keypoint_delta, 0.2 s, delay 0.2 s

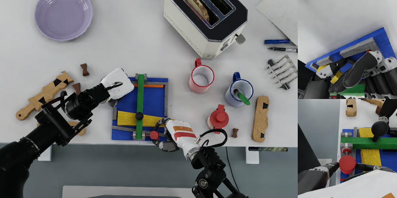R 17 1213 161, -84 54 5, 4 -2 100, 25, tips -50 108 195, -57 155 213, -54 106 159, -75 108 152, -95 111 146. L -92 1247 285, 17 93 -32, 61 16 78, 0, tips 35 124 186, 39 159 193, 42 129 142, 58 138 132, 77 145 123. Camera 1260, 0 97 22, 100 0 0

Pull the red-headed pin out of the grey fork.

R530498498502500525500501476i500500500 L500500500497500496503501503t500500500i500500500
